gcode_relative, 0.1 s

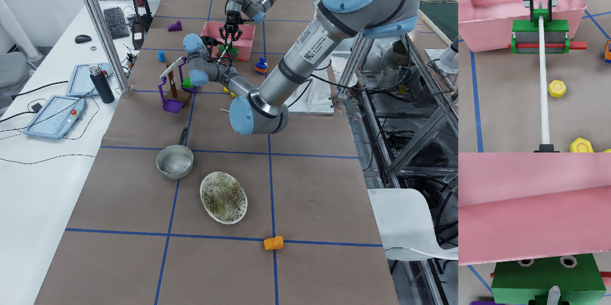R 428 -261 133, 15 61 -78, -96 27 2, 29. L 503 -18 145, -17 -54 -83, -96 30 0, 15. Camera 366 1136 1015, 2 -59 -81, -100 -4 0

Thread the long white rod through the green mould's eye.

T1 G91 G1 X0.0 Y0.0 Z0.0 A0.0 B0.0 C0.0 S0.0
T2 G91 G1 X-4.9 Y-15.6 Z0.2 A0.0 B0.0 C0.0 S0.0
